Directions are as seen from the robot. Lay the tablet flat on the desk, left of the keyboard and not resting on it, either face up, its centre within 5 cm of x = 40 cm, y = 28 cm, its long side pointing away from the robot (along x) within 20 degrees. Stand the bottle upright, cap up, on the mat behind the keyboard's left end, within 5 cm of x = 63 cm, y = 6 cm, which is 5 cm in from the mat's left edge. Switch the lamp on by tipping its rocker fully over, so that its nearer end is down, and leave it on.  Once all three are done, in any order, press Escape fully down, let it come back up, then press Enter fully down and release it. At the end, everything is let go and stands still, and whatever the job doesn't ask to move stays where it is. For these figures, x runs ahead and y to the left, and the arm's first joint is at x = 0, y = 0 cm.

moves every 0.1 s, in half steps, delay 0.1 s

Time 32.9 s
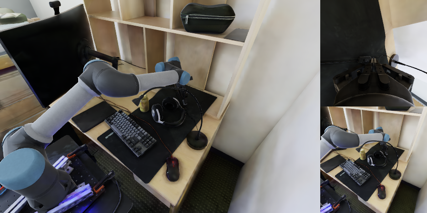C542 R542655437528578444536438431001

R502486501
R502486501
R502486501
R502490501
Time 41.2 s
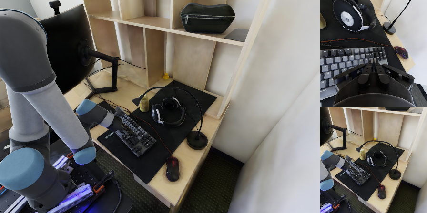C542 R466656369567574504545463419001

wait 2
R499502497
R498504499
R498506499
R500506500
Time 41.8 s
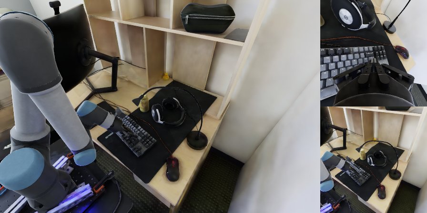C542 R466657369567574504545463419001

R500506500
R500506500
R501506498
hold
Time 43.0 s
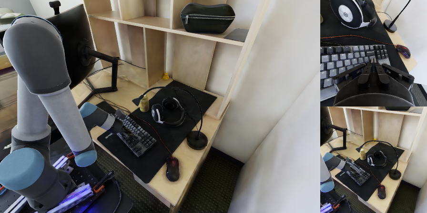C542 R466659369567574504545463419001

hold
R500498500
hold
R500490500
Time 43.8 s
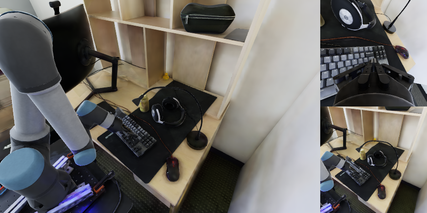C542 R466656369567574504545463419001

hold
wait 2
R499466502500500500540
R497434501500500500540
R482404515501500498540
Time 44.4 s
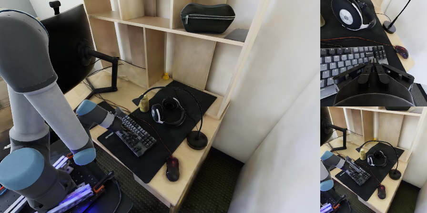C542 R466651369567574503545463419013

R466402527501500498540
R463418532501500498540
R471436527501500498540
R485468514500500500537
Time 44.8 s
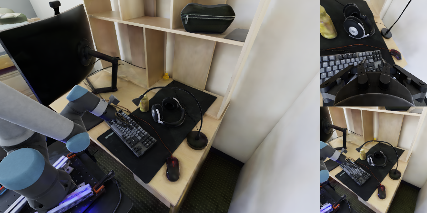C542 R460638373567574504545463419053

R493484508500500500526
R502498501500500500515
hold
hold
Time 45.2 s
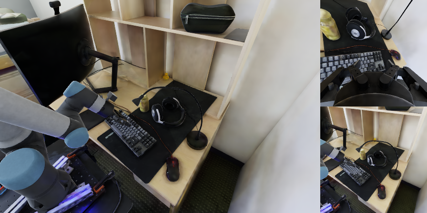C542 R459635374567574504545463419085

hold
hold
hold
hold
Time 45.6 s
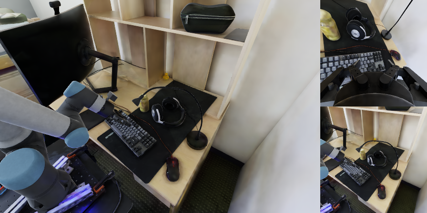C542 R459635375567574504545463419085

hold
hold
hold
hold
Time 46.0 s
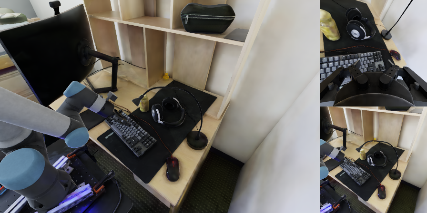C542 R459635375567574504545463419085

hold
hold
hold
hold
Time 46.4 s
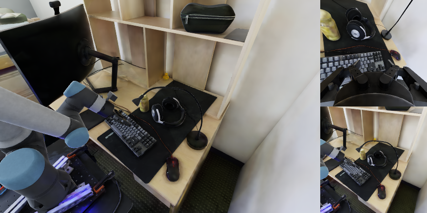C542 R459635375567574504545463419085

done
